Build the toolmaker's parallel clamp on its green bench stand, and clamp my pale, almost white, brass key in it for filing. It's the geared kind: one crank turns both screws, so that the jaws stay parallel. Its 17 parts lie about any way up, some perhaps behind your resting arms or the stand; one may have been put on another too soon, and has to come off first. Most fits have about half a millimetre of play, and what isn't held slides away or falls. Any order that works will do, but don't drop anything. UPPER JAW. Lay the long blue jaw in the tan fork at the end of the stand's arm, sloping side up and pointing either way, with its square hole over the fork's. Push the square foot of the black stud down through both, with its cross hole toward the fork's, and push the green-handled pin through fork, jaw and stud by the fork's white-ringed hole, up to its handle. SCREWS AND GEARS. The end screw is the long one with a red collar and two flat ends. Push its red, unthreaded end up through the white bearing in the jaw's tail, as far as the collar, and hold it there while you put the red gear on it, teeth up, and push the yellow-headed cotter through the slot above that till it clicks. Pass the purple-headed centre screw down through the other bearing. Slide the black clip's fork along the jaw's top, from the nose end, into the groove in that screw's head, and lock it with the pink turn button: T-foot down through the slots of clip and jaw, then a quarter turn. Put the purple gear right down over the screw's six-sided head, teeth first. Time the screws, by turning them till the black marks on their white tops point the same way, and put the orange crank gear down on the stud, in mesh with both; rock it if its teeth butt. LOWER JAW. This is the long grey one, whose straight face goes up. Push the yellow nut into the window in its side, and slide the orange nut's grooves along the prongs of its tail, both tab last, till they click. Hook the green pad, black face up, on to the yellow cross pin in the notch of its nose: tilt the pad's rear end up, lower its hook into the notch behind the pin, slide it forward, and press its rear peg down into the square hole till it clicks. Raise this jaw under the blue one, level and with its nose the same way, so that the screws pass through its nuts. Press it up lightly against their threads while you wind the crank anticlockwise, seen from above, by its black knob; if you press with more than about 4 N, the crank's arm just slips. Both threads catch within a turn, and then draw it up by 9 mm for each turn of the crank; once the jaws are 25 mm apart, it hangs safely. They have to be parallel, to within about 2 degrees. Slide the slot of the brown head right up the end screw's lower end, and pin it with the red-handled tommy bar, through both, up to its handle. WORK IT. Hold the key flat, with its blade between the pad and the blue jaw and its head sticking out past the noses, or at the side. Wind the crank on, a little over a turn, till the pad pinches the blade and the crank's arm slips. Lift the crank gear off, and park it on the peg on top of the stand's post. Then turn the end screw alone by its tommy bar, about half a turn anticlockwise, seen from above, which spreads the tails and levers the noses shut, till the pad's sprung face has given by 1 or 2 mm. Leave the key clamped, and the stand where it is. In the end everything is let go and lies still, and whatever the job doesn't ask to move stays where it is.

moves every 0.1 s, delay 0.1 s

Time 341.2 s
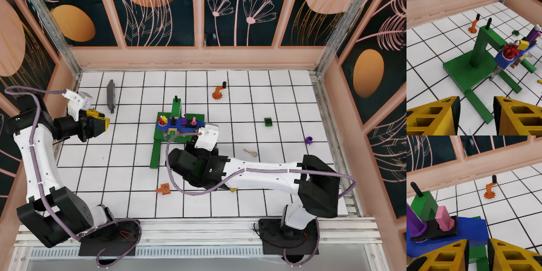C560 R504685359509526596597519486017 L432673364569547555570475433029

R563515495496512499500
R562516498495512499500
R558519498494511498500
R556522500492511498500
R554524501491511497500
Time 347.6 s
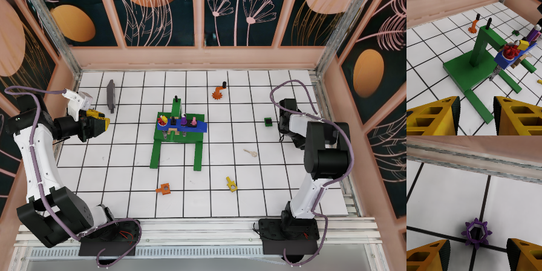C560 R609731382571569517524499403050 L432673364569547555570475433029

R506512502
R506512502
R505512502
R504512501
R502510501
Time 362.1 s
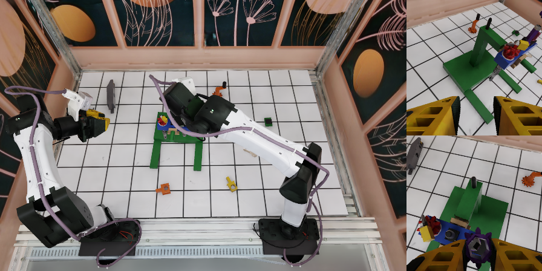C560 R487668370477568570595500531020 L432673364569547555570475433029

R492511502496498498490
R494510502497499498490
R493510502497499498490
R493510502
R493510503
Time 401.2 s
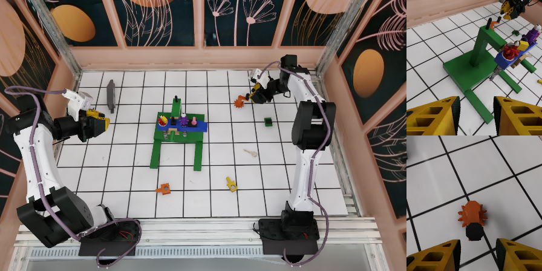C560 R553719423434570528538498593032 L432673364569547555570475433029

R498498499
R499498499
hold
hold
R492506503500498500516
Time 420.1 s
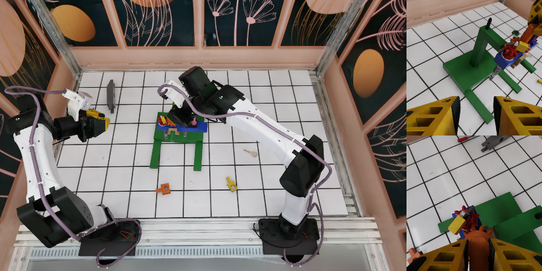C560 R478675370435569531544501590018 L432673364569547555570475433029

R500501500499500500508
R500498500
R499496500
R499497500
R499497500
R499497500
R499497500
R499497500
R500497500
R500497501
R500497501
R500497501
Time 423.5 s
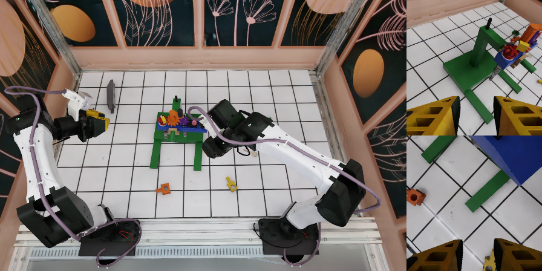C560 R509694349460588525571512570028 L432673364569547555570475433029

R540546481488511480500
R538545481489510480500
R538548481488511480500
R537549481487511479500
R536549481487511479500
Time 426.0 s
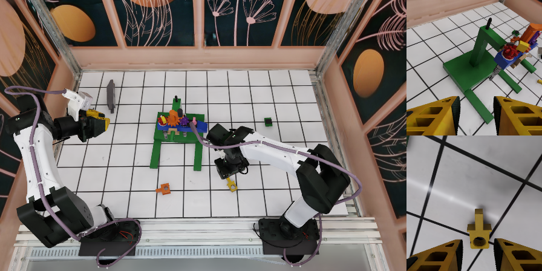C560 R525725340496600504590502544028 L432673364569547555570475433029

R504500498
R503500497
R502500497
R502500497
R502500497
R502500498
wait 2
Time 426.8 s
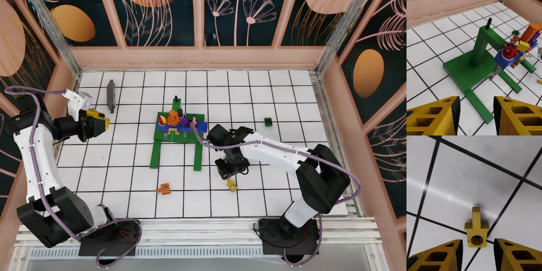C560 R526725340497600503590501544028 L432673364569547555570475433029

hold
hold
hold
R498510498500498500512
R498519497500497500512
R496524497501497500507
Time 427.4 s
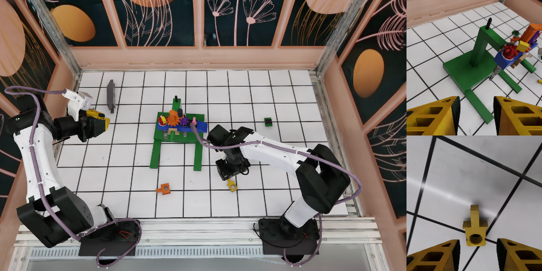C560 R527726338499600501590501544036 L432673364569547555570475433029

R491522503503497503500
R486517508505498505500
R484513509505498505500
R485510509505498505500
R486509508504497504500
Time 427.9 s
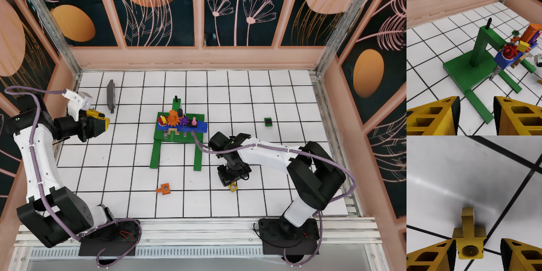C560 R529734337501600499590499544039 L432673364569547555570475433029

R487509507504497504500
R487510506504498504500
R488510506504498504500
R489510505504498504500
R490507504503497503500
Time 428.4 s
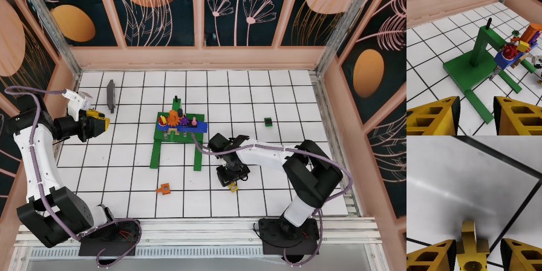C560 R528737337500600500590500544039 L432673364569547555570475433029

R488503506504498504500
R488501506504498504500
R488501506504498504500
R489501505503498503500
R491501504503498502500
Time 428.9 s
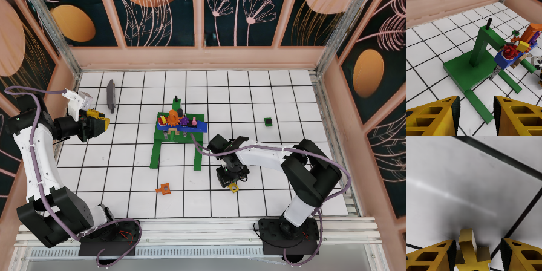C560 R528738338499600501590500544039 L432673364569547555570475433029

R493501503
R496500503
R498499503
R500499502
hold
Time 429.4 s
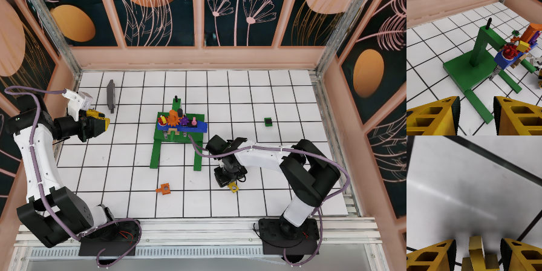C560 R526739338497600503589501546039 L432673364569547555570475433029

hold
hold
R499499501500500500460
R499499501500500501460
R499499501500500501484
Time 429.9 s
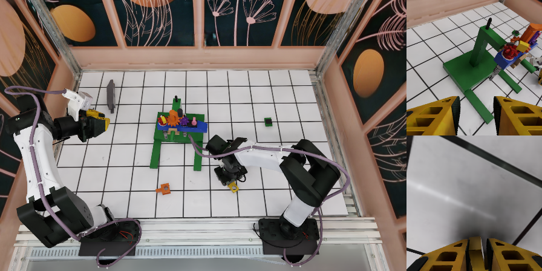C560 R526739338498600503589500546013 L432673364569547555570475433029

R499499501500500501491
R499499501500500501491
R499499501500500501491
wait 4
R499485497500494501491
R498470494500489501491
R498467491500482500491
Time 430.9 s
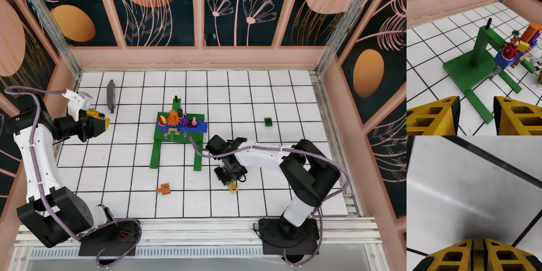C560 R526738338498600503588501548009 L432673364569547555570475433029

R498469487500477499491
R502480481499474496491
R505488478498473494491
R505489480499472493491
R504487483500472494491
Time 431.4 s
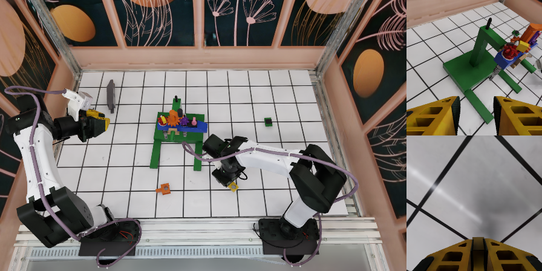C560 R523731334496600503572500570009 L432673364569547555570475433029

R504487486501472494491
R504487487501472495491
R504488488501472495491
R504489488501472496491
R505490488501472496491
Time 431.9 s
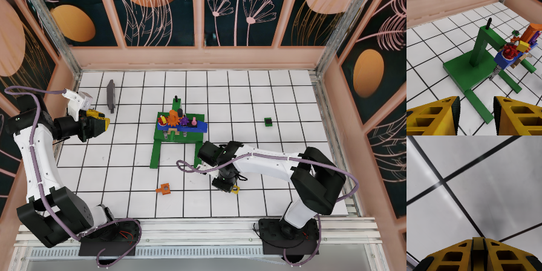C560 R522730329499600503544498590009 L432673364569547555570475433029

R505490488501471497491
R507492488500471497491
R509495487499471497491
R512498487498471498491
R514501487497472499491
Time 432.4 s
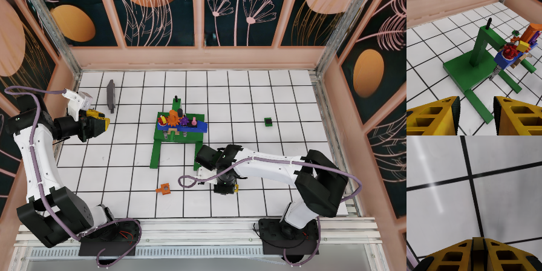C560 R521729326498600504511497599009 L432673364569547555570475433029

R513508487497478500491
R510512490497484500491
R505514492498490501491
R502512494498493502491
R501512495498495503491
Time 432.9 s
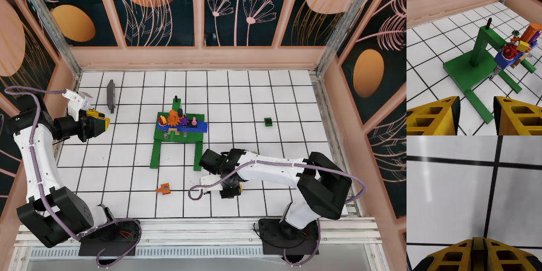C560 R525732324499600502489498599009 L432673364569547555570475433029

R501512494497496502491
R501512493497496502491
R501513493497497501491
R503513493496497501491
R503511493496498500491
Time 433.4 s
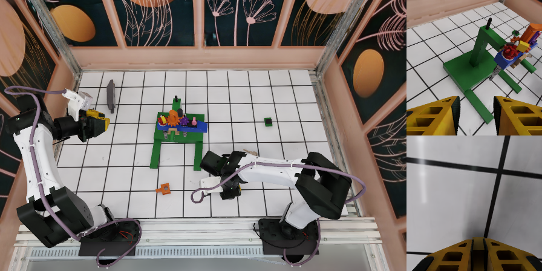C560 R525734324496600503483496599010 L432673364569547555570475433029

R503508492496499500491
R504506493496500500491
R504506492496500499491
R505506492496500499491
R504505493497500499491
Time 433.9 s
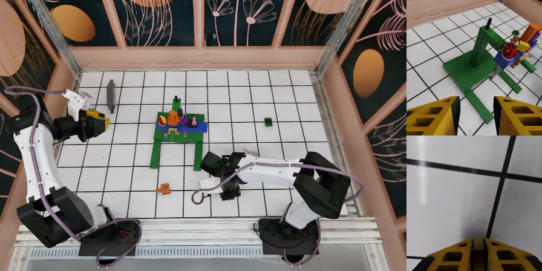C560 R524736323496600502482497598010 L432673364569547555570475433029

R503503495
R501502498
hold
hold
hold
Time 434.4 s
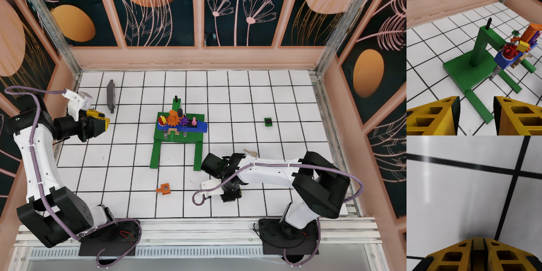C560 R525737322496600500482499598010 L432673364569547555570475433029

R500502500
R500503500
R500505500
R500505500
R500506501
R499506501
R499506501
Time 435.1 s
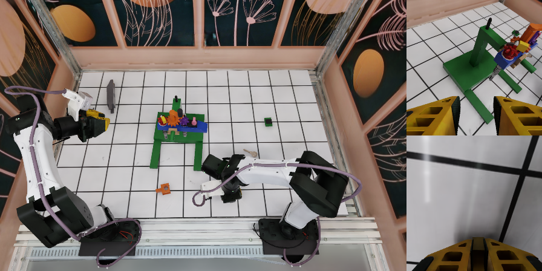C560 R526739322497600500482500598010 L432673364569547555570475433029

R500500500
R500500500
R500499500
R500498501
R499497501
R499496501
R499495501
R499494501
R500493501
R500493501
R500493502500500501515
R500492502500500501515
R499492502500500501512
R499492502
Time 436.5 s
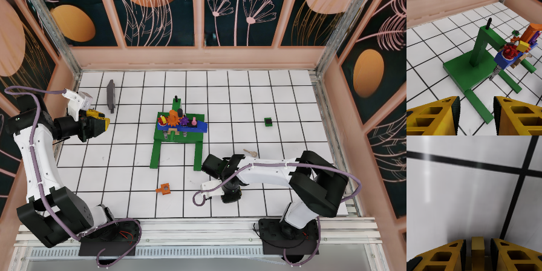C560 R526739322497600499482500598023 L432673364569547555570475433029

R499492501
R499492501
R499492502
R499492502
R499492502
R498493501
R499496501
hold
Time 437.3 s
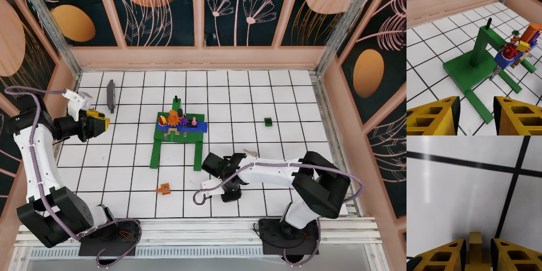C560 R526737322496600500482499598023 L432673364569547555570475433029

hold
hold
hold
hold
R499485501 L493508509498497502517
R499470501501501501500 L486517518496493504517
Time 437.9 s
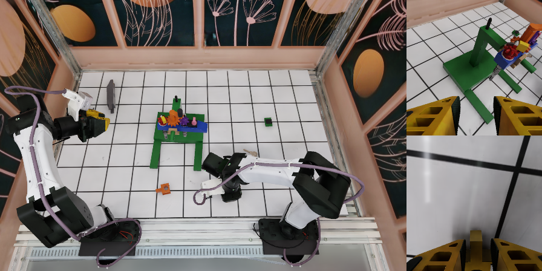C560 R526736322496600499482500598023 L432673364569547555570475433033

R500458501 L479525526494490506509
R503468499500502500500 L481524523494491505500
R507477501498506501500 L479527526494489506500
R509484503497510503500 L478528529493488507500
R506482507497513506500 L477531533493486508500
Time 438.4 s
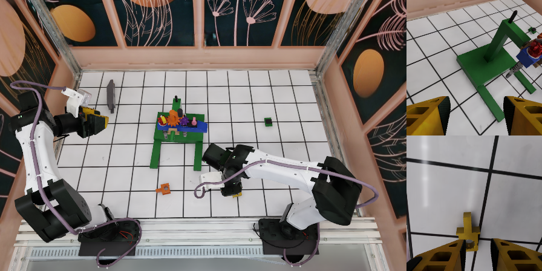C560 R524724324491600502484497599023 L426679370561554558577474442045

R500479510499514510500 L475533537492485508500
R497479511499515511500 L474534538492484509500
R497482510499515511500 L474532538493484509500
R496481511499516511500 L475532539493483509500
R494480512499516512500 L476531540494482509500
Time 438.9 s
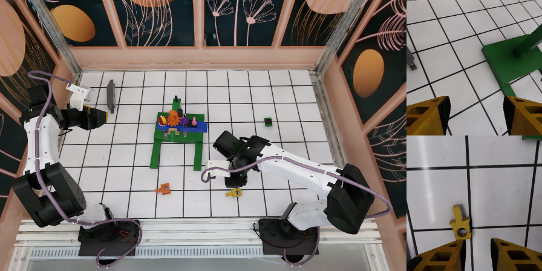C560 R526716329480598504501496600023 L419691382548565559587474458045

R493480512499516512500 L478529540495482509500
R493480513499516512500 L478529541495482510500
R493479514500516512500 L479528543495482510500
R493479515500516512500 L479526544496482510500
R493478516500516513500 L478522547497482511500
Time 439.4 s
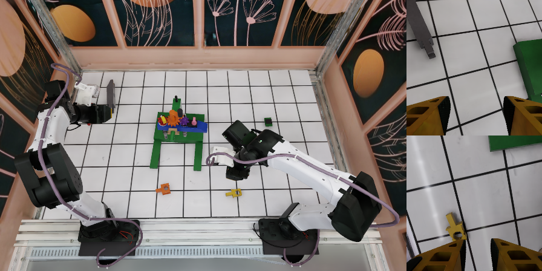C560 R526708334469595509520498598023 L415706392534576556594476476045

R493477517501516514500 L478518549499482512500
R493476517501516514500 L479517549499482512500
R493475517501516514500 L481520548499482512500
R492473519502516514500 L481522547499482512500
R492474520502516514500 L481522546499482512500
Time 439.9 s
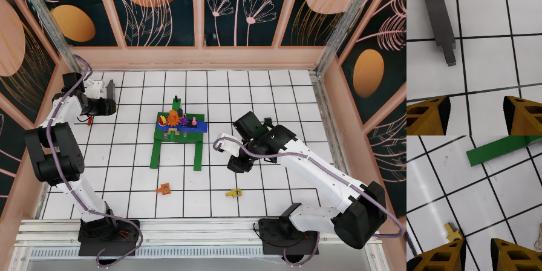C560 R526700339460590515538502592023 L411718406517584551598483494045

R492473522503516515500 L480522546499481513500
R492471523503516516500 L479522546500481513500
R492470524504516516500 L478522545500481513500
R491464528505518518500 L482513533502485510500
R492459531506520520500 L485504521503489508500
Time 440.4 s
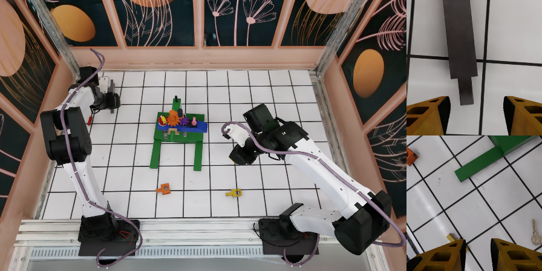C560 R528693344453585523555508583023 L407729419500589546599494511045

R492457533507521521500 L489497513504493507500
R492459531508519520500 L491494513505495506500
R492463528507516518500 L493494513505496505500
R491471524507512514500 L494494513505497505500
R491473523507510513500 L495495512504497504500
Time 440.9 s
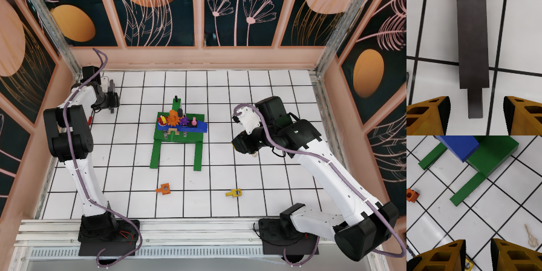C560 R529683351448577536571516569023 L405731421494589545598497517045

R492474521507509512500 L496497510503498503500
R493473521508509512500 L498500506
R493472521509508512500 L499503501
R492473520509507512500 L500504499
R492474521508507511500 L501502499
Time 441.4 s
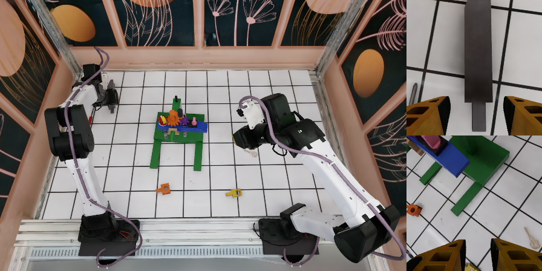C560 R530679354446574541576521562023 L404729424490587548598500519045

R492474521508507511500
R492474520509506510500
R492478518508504509500
R492480516508503508500
R492480516509502507500
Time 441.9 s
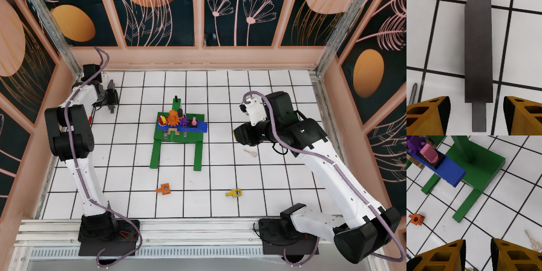C560 R530677355446571544578524558023 L404729424490587548598500519045

R491481515509502507500
R491481515509502507500
R492482514508501506500
R493485511507501505500
R495489508506500503500
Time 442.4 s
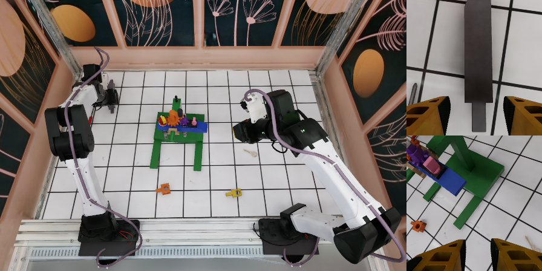C560 R530674357444568548578524557023 L404729424490587548598500519045

R496494505504500502500
R499497503
hold
hold
R500502499
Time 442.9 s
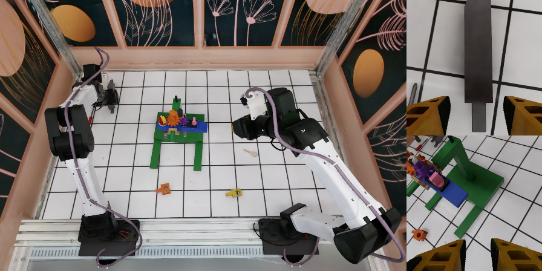C560 R529672359442564551578524558023 L404729424490587548598500519045

R500502499
R501503499
R501502499
R501502499
R501503500
R501503500
R501503500
R500503499
R500503499
R501503500
R501503500
R501503500
R500503499 L500510505500500500512
R500503499 L500517510500501500512
R501503500 L500521514500501500507
R501503500 L499510515
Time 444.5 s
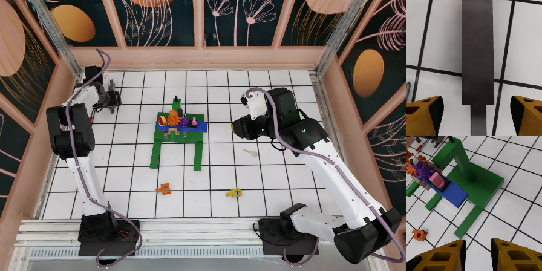C560 R529672359442564551578524558023 L404735423491589545598500519057

R501503500 L498499519505500501500
R500503499 L497493521507500501500
R500503499 L496494521507500501500
R500502500 L497497517506500501500
L497499514505500501500
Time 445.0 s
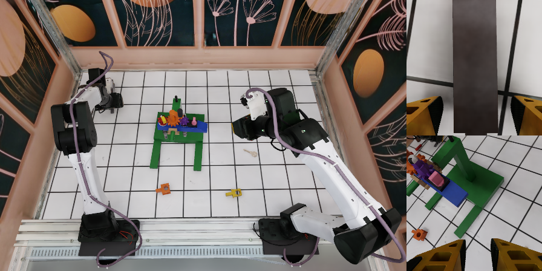C560 R529672359443564551578524558023 L404740426491589544598500519058

L497498515505500501500
L497497516505500501500
L497497516505500501500
L497499513504500500500
L498499510503500500500
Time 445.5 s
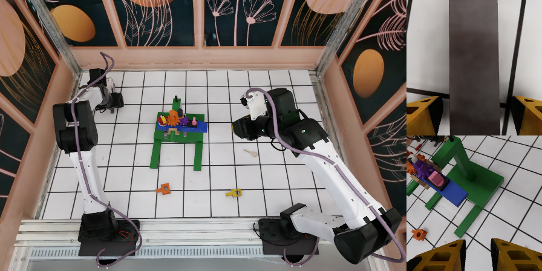C560 R529672359443564551578524558023 L404742428491588546598500519058

L498499508
L498499507
L498499507
L498499507
L498499505
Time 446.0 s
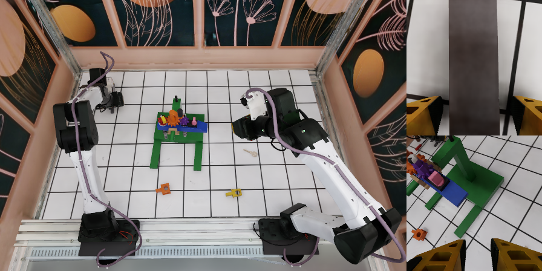C560 R529672359443564551578524558023 L403741429491588547598500519058

L498499503
L499499502
hold
hold
L499500500501500500460
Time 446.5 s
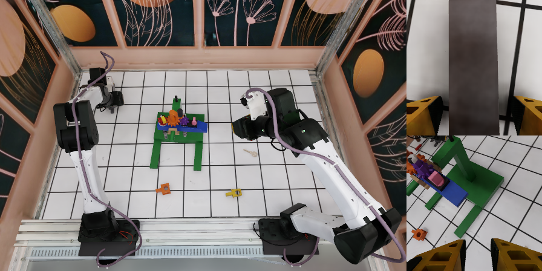C560 R529672359443564551578524558023 L403741430491587548598500519058

L499500500501500500460
L500500499500500500462
L500501498499500500473
L500501498500500500473
L500501498500500500473
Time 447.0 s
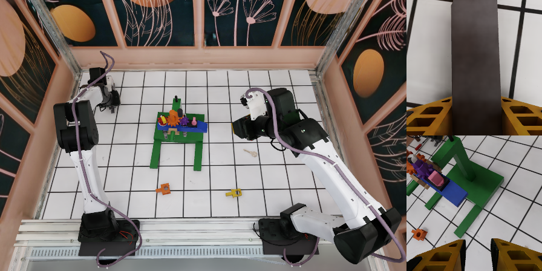C560 R529672359443564551578524558023 L403741431491587549598500519028

L500501498
L500501498
L500501498
L500501498
L500501498
L500501498
L500501498
L500501498
R496493498503496497528 L501486497
R492486497506492495528 L502471496500501500490
R489479496509489493514 L503457496
R493482498508491494500 L503457496
R495484497508491493500 L512448493502506499490
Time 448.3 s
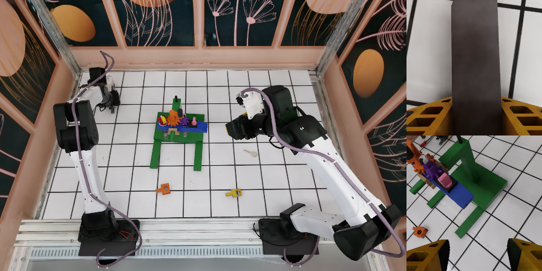C560 R526669359441564550575519564051 L403741430491588547598500519028

R495485497508490491500 L522439492505510499490
R493482496510488490500 L530430491508514498490
R495485497508491492500 L526440493508512499490
R497487497508491492500 L530446490507514499490
R497488497508491491500 L532452486505515498490
